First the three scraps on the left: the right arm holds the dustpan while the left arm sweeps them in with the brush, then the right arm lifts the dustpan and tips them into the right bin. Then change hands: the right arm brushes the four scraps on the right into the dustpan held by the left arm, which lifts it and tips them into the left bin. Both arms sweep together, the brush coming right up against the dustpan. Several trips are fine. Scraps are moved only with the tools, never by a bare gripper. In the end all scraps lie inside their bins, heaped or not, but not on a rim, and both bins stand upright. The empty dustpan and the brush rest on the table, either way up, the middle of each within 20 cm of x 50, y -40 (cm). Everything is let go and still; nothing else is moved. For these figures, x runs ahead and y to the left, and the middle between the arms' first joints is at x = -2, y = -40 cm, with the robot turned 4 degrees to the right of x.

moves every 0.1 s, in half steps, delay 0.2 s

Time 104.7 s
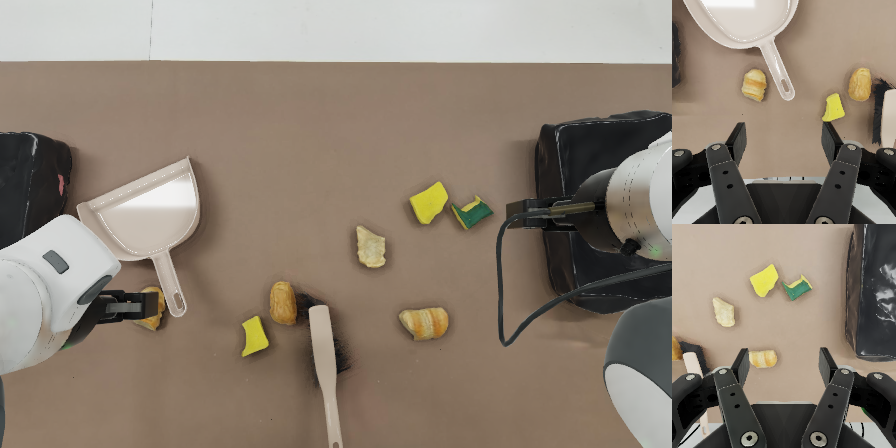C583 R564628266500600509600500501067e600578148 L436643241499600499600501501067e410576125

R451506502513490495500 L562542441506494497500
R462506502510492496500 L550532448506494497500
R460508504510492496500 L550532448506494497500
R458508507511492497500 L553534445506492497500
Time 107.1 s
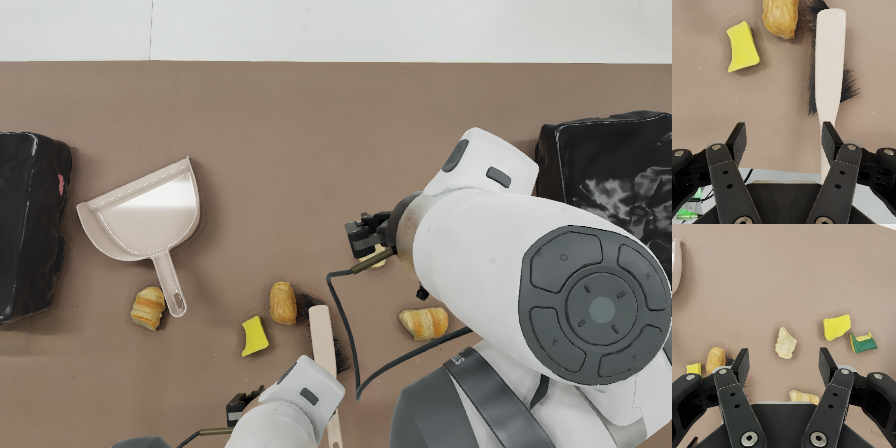C583 R519634269490595528595501531067e593580152 L485676206498600501600502509067e415578115

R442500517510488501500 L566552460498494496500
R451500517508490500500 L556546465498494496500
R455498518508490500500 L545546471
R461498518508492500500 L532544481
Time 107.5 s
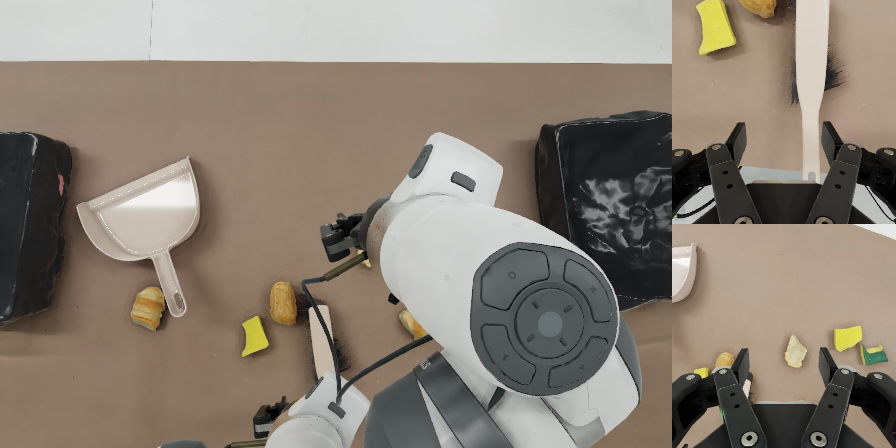C583 R512634270487594530594502535067e592581154 L494682201499600500599501511067e416578117

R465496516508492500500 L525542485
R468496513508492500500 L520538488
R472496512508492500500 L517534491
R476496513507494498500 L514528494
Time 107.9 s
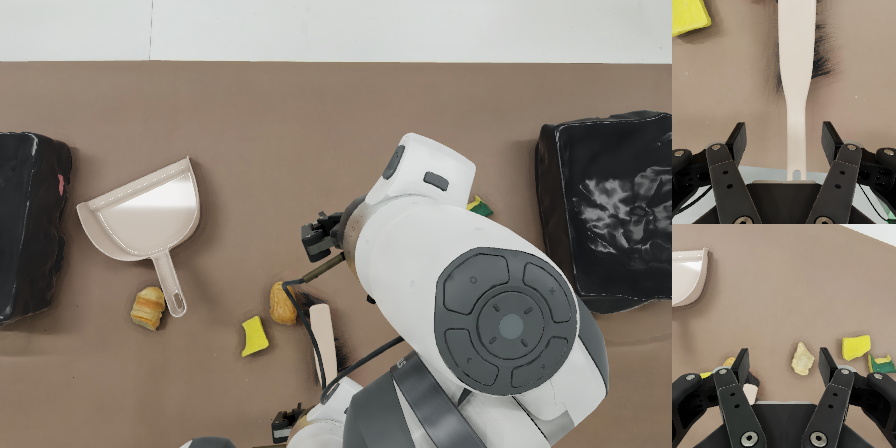C583 R507635271485594532592502538067e591582156 L499688197501600499599500512067e418577121

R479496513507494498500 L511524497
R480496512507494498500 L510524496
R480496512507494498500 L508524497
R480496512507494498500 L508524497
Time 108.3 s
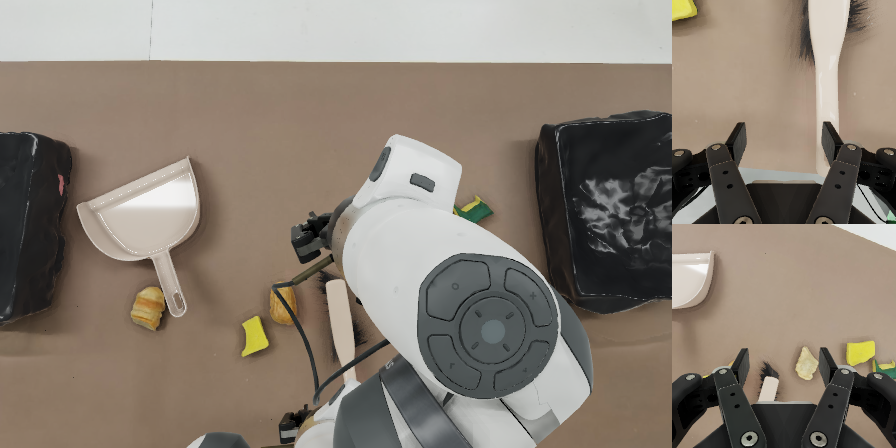C583 R504635271483593533592502540067e590583156 L501691196501600498599499512067e418577124

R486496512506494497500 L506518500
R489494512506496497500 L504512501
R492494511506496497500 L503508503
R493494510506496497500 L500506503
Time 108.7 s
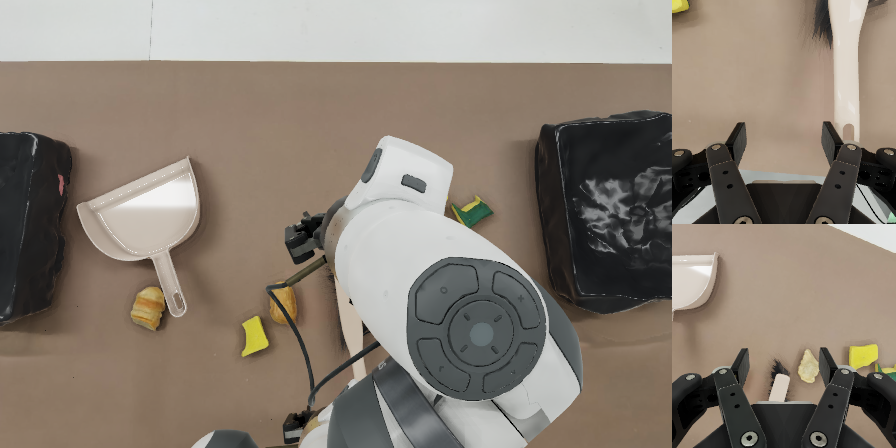C583 R502636271483593533591502541067e590583157 L502694195501600498599499512067e419577125

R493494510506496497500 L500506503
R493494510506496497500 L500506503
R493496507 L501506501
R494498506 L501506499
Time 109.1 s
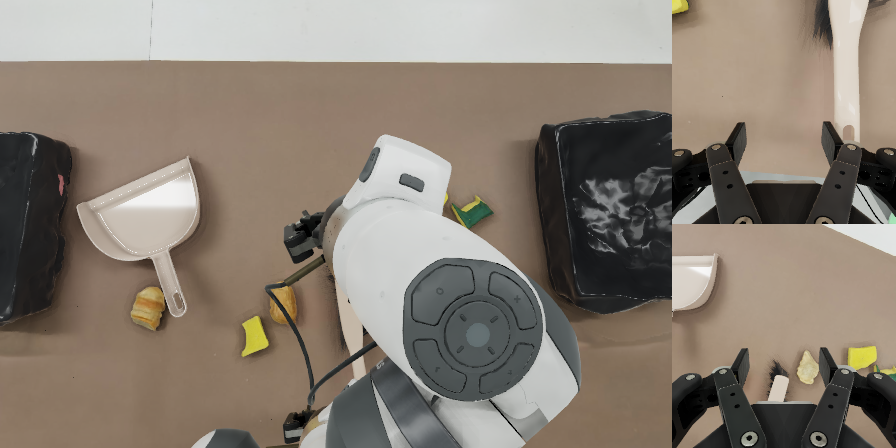C583 R502635272483592534591501542067e589583157 L502694195501600499599499512067e419578125

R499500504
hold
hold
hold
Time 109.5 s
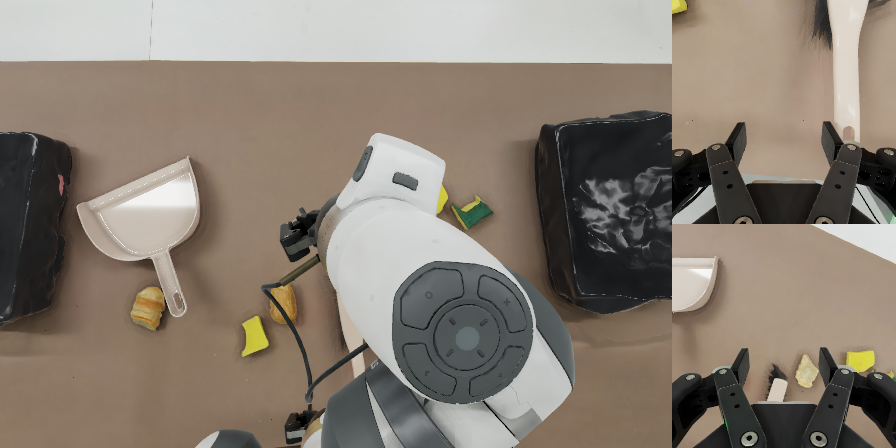C583 R501635273483592535590500543067e589584158 L502695195500600500599500512067e419578126

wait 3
R527498501 L516492527
R552498503 L534484549500498500500
R569498503 L549478561
R572498497 L554478560494498497500
R569500486 L549492553490498499500
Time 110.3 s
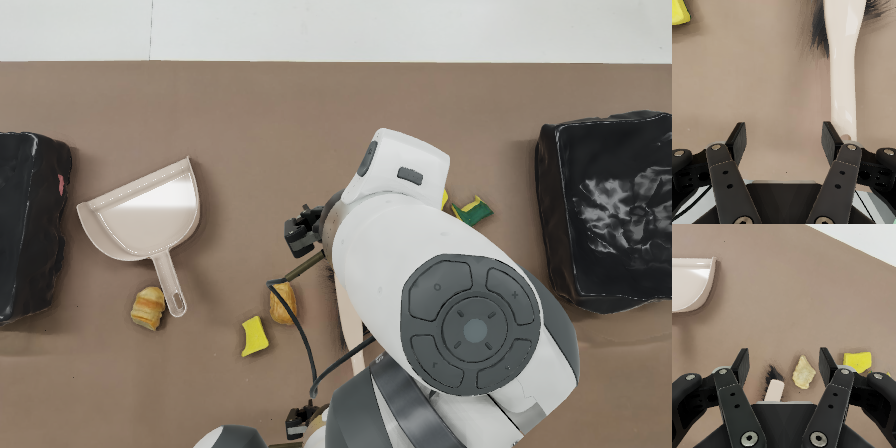C583 R504635275484592536590499543067e590584158 L503694198499600503599500513067e419578128

R562500479 L539500546492498500500
R555500475 L533504537492498500500
R549502475496502504500 L529504530493498502500
R543502475496502504500 L522500526493500502500
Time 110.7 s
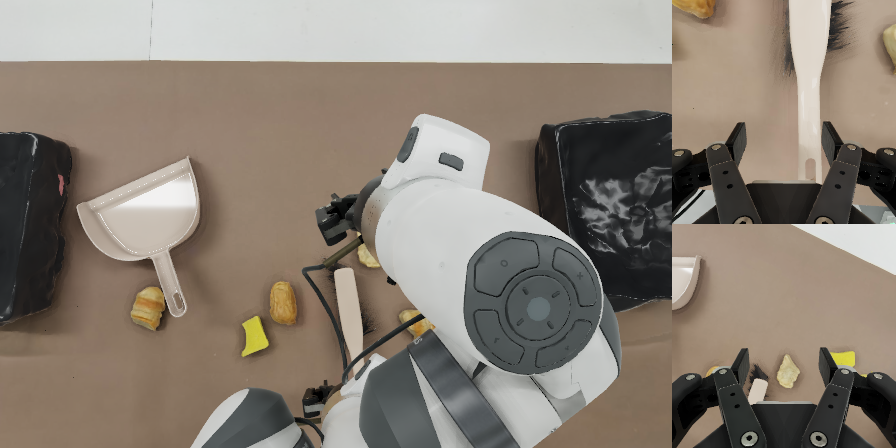C583 R512635277485592537590498543067e592582156 L509693206501600503599499513067e420579139

R538502475496502504500 L517496522
R533502477496502504500 L516492521
R531502477497502506500 L515492519
R531502477497502506500 L515492519
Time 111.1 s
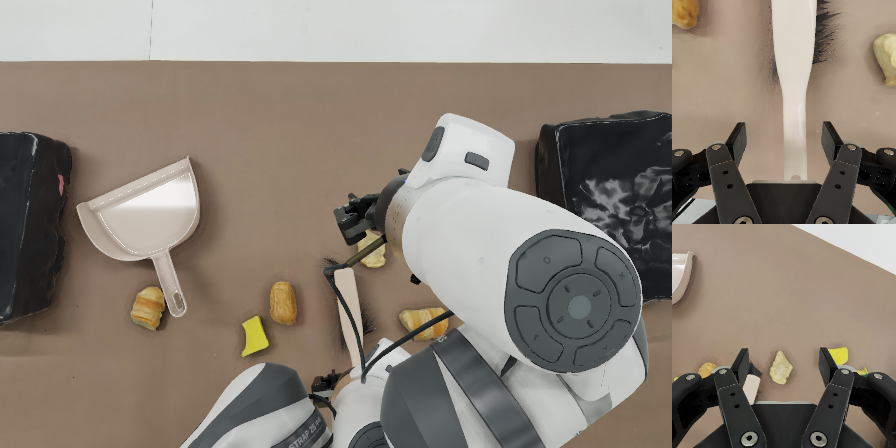C583 R517635277485592536590497543067e593581154 L512695209501600501599499513067e421581147

R528502477497502506500 L513492515
R524502475 L512490511
R518500476496500504500 L509488505
R515500476496500504500 L506488506
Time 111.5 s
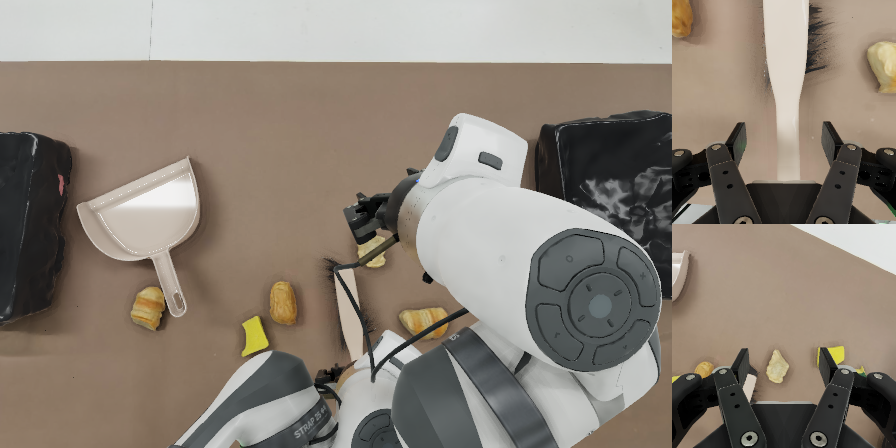C583 R519635277485592537590498543067e594581153 L514696211501600501599499513067e422582150

R514500477496500504500 L504486504
R514500477496502504500 L503486503
R512500479 L504488504
R510500484 L503492503
